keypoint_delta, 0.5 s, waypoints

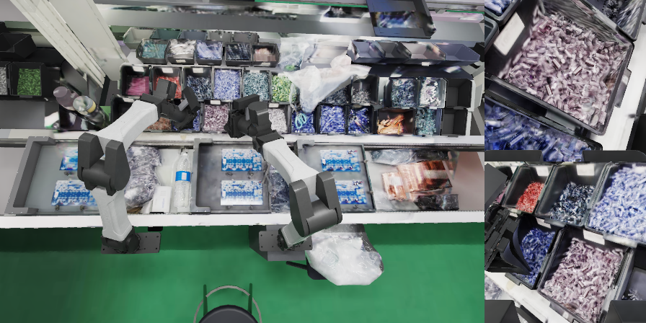R -8 746 379, -63 50 59, 77 33 54, 24. L -168 820 415, 56 80 21, 42 -6 -91, 3. Camera 956, 6 95 31, 100 -6 0

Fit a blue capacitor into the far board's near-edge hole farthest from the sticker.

R533516456450431442428432474 L497443499502494513506492505
